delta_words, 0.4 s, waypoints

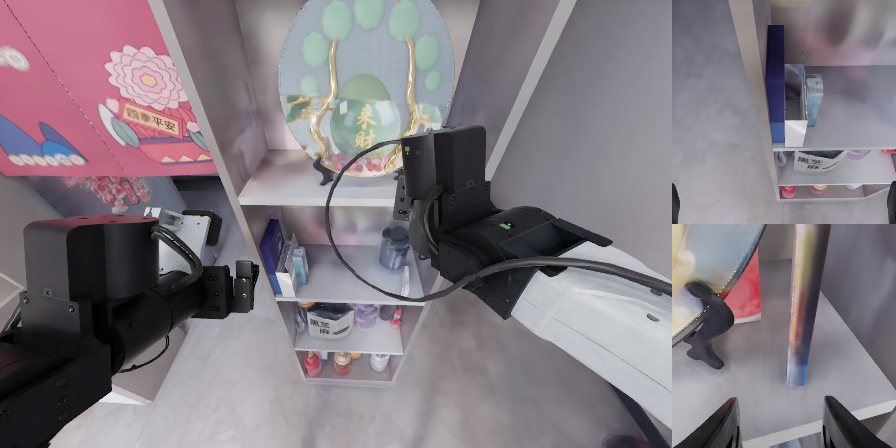R 156 229 342, 30 30 90, 95 -4 -31, 39. L -186 298 226, 5 58 81, 100 0 -6, 97. Camera 630, -2 67 74, 100 3 0

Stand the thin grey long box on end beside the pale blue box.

R right 5 up 22 near 1 tipaway 3 cw 2 tipleft 1 close 1 L right 0 open 1
